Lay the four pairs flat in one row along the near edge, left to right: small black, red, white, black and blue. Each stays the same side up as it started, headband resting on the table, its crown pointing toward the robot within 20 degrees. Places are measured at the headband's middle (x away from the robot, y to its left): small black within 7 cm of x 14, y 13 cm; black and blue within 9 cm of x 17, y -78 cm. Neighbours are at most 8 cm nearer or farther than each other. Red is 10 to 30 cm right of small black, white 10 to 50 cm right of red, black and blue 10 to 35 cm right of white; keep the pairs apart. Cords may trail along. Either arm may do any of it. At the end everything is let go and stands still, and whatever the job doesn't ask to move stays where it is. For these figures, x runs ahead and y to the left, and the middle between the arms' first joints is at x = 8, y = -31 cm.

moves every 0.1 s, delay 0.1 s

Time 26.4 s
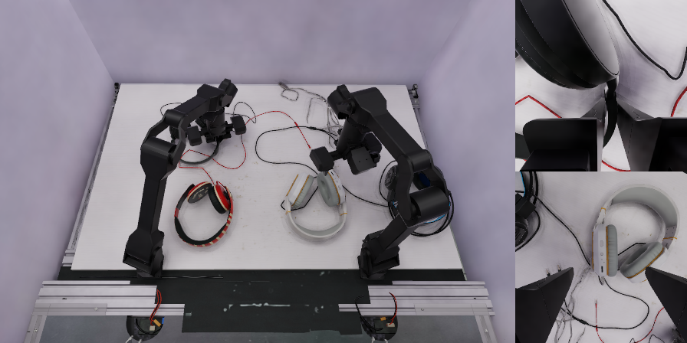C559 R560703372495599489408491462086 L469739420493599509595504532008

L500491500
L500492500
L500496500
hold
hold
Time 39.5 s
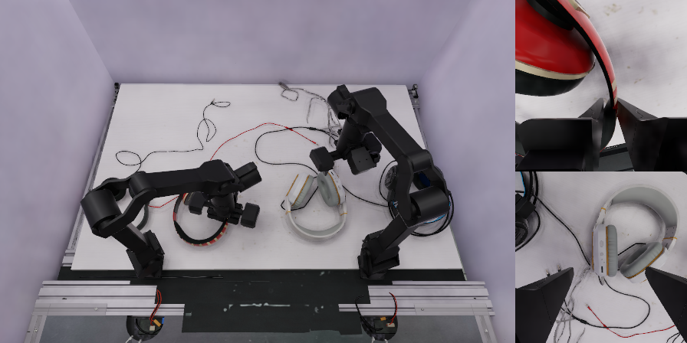C559 R560703372495599489408491462086 L481731345499600497596500473012

L499505499
L499504500
L499502499500501501527
L499501500500501500527
L499502499500500500524
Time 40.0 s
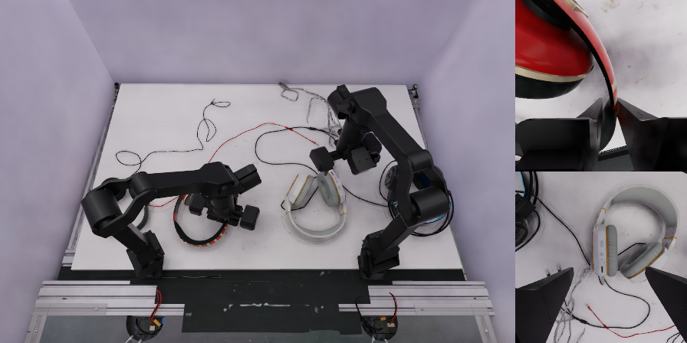C559 R560703372495599489408491462086 L481732344500600497596500471024

hold
hold
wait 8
L500498500
L499496500
L500487501
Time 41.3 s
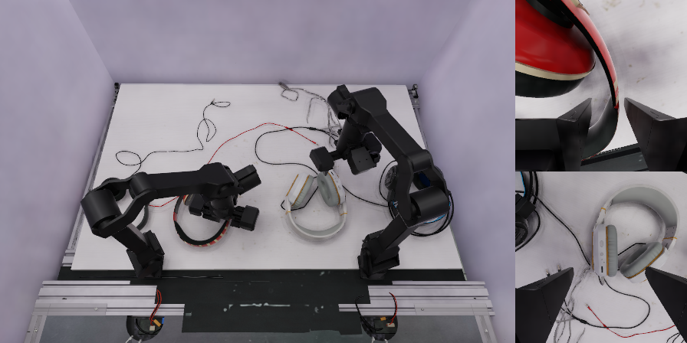C559 R560703372495599489408491462086 L481732344500600498596500471038

L500479501
L500468501
L500461500
L500457500500501500531
L500458500500501500531
